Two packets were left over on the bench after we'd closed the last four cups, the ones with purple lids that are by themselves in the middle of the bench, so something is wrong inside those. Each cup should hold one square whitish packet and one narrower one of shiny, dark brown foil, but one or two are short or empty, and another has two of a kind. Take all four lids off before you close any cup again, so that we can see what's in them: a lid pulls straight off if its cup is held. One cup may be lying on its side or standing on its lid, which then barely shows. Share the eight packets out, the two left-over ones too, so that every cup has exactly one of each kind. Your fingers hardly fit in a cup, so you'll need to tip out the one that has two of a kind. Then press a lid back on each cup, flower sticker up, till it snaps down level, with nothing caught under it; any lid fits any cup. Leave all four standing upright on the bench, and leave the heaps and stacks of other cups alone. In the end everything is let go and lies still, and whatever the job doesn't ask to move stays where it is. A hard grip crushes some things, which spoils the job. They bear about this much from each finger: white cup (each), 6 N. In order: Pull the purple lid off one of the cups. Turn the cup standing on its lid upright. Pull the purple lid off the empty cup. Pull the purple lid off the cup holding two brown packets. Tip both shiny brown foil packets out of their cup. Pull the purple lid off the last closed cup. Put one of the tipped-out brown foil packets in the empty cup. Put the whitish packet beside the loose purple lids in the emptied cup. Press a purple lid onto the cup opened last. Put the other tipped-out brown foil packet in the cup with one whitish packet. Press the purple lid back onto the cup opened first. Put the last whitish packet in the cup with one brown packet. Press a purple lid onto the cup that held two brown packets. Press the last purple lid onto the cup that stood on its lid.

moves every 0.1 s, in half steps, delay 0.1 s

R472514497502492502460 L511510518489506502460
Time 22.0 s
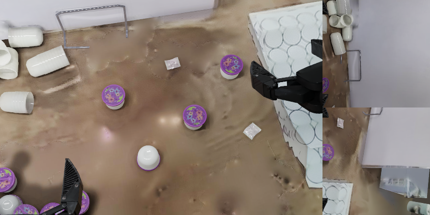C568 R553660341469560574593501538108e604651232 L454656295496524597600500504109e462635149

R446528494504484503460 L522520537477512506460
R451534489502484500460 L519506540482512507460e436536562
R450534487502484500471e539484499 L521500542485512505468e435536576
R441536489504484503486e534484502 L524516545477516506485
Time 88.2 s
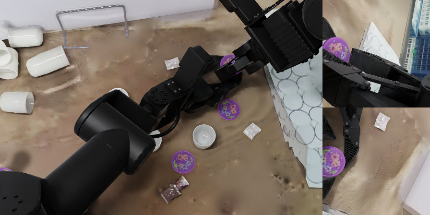C568 R540699354479594526577500564058e606609287 L542705356570542558564500423043e463633254

hold
hold
L500500500500500500506
L500500500500500500506
L500500500500500500505
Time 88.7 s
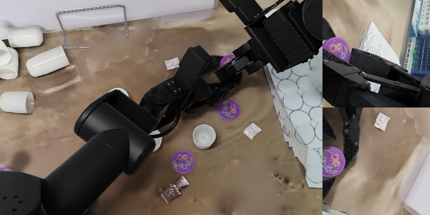C568 R540699354479594526577500564058e606609287 L542705356570542558564500423044e463633254

hold
hold
hold
R500500500500500500485 L500500500500500500493
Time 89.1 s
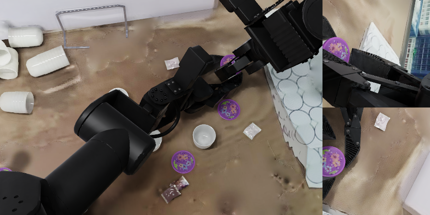C568 R540699354479594526577500564058e606609287 L542705356570542558564500423047e463633254

R500502500500500500485 L500500500500500500493
R500502500500500500488 L500500500500500500494
hold
hold
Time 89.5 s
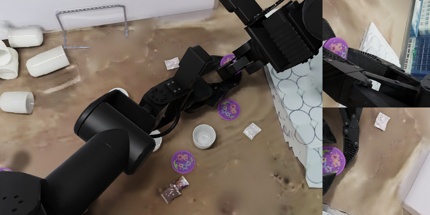C568 R540699355479594526577500564047e606609287 L542705356569542558564500424042e464633254

hold
R500500500500500500507 L500500500500502500505
L500500500500502500505
hold
hold
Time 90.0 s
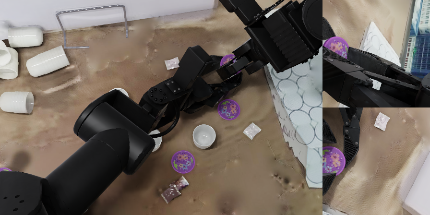C568 R540699355479594526577500564047e606610287 L542705356570542558564499423045e464633254

hold
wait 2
L500500500500500500494
L500498500500500500494
L500498500500500500495
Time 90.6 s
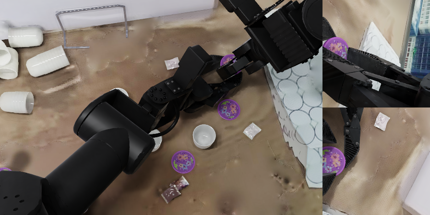C568 R540699355479594526577500564047e606609287 L542705356570542558564500423043e464633254

hold
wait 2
R500486500
R500470500
R510442488
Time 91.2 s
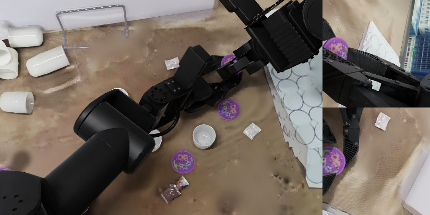C568 R540698354480594526577499564047e607609287 L542704356570542557563500423041e464633254

R519422475
R535442462
R541472453
R540494450
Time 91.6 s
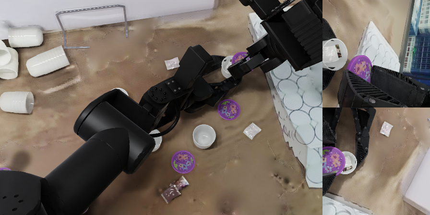C568 R545687348479594526577499564047e615606285 L542704356570542558564500423041e464633254

R530518457
R523542462
R523550462e524526468
R510538445e524526468
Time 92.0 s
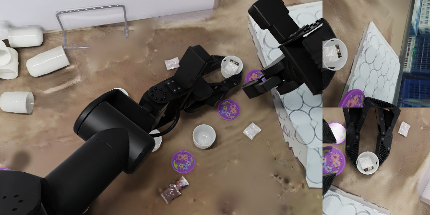C568 R551692340479594527577499564047e623607278 L542704356570542558564500423041e464633254

R498524433
R494520434
R493514436
R491508429
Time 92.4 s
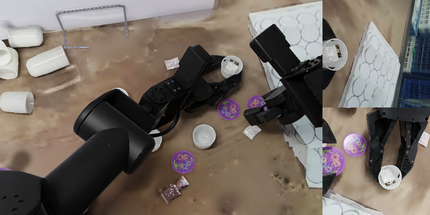C568 R552697328479594526577499564047e628611272 L542704356570542558564500423041e464633254

R488506423
R488512423
R491514429
R493512440
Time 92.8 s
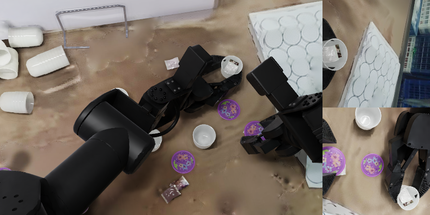C568 R549699314479594527577499563047e632612268 L542704356570542558564500423041e464633254

R495508458
R496516477
R498524489
R497526491
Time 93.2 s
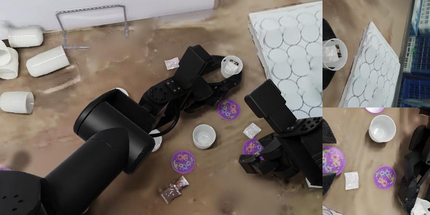C568 R549702307479594526577499564047e633613265 L542704356570542558564500423041e464633254

R497520491
R497516493e496516491
R496512497e495514493
R496510499
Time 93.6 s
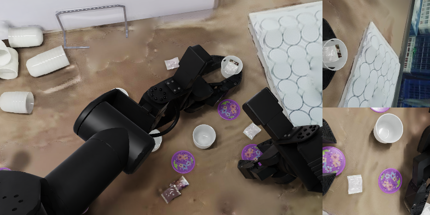C568 R549706306479594526577499564047e632616264 L542704356570542558564500423041e464633254

R498510502
R496514501
R496512499
R498506498
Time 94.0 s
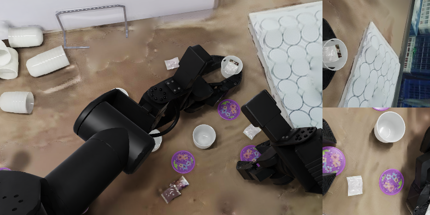C568 R548708306479594526577499564047e632617264 L542704356570542558564500423041e464633254

R501504496
R503504496
R503504496
R503504496
R503504496
R503504496
R503504496
R503504496498500500514 L500500500500500500516
R503504496498500500511 L500500500500500500516
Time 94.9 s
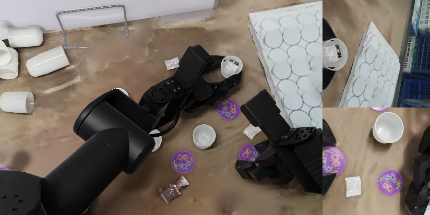C568 R548708307479594526577499564048e632617264 L542704356570542558564500423042e462633254

R501504496498500500508 L484488485500500500513
L467476472500500500505
R498498498 L463460459497502506500
R498496498 L476446455494502509500
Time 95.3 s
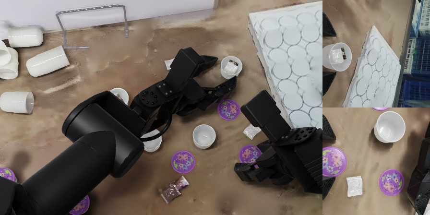C568 R548708306479594526577500564057e632617264 L537702353569544558565500424056e453632252

R500496500 L490448466497504508500
R500488502 L490466455492504511500
R500480502 L483478438487504516500
R499478506 L484476440489506516500
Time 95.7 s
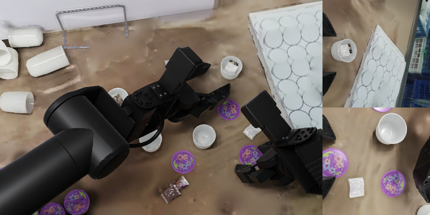C568 R549707305479595525577500564057e632617264 L532695344565553555564500423056e439627250

R498478510 L482482440489504516500
R500478512 L480492433487504516500
R499478514 L478496431487504516500e468488484
R499480518502498500500 L478496431489504516500e474492485
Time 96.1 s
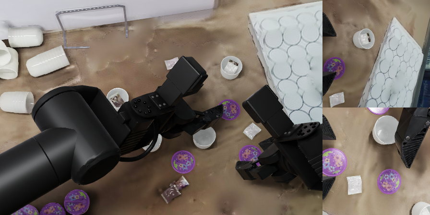C568 R549704306479595525577500564057e632615264 L527694331559565548563501422056e430622249

R500480522 L480494429487504516500
R500480522502496500500 L478498429487504516500
R499480526 L477494435489504516500
R501480531500496500500 L476496433487502516500
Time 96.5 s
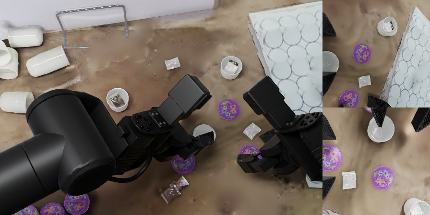C568 R549701309479594525576500565057e632614266 L521694317551576540561500421056e425619247

R499480530 L475494435489502516500
R496478532502496502500 L475494435489504516500
R497480530 L478496433487504516500
R499482530502496500500 L478496441489502514500e501508494
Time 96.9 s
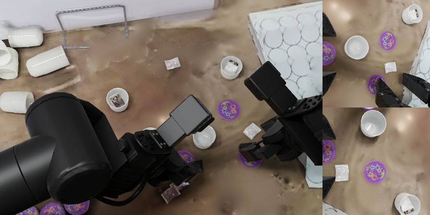C568 R549698314478595524574500568057e631612268 L516694303541586531560500420056e423617246

R498486520 L486498463494502509500e503512494
R497488518 L494506468493502507500
R497490516 L492510468492502509500
R497488516 L493510470495502507500
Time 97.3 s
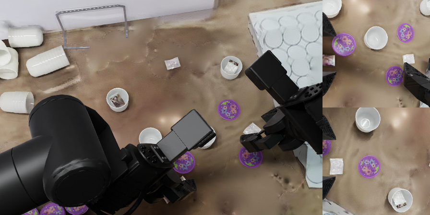C568 R549696318478594524573499569057e630611270 L512695295534590526559500420056e423618245

R496490513500498502500 L494508477495502505500
R496492511 L498508479495502505500
R498492510 L497506483
R498492510 L499506484497502504500
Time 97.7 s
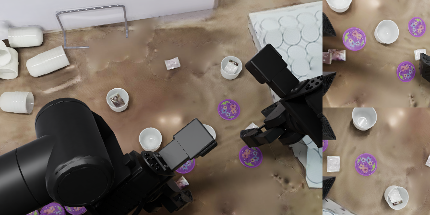C568 R549695319477594524572500569057e630611271 L510696291531592523559501419056e424619246

R496492509502498500500 L497506483
R496492509 L499506486495500503500
R497494508 L499506486e501490508
R497494506 L501504492e499490508
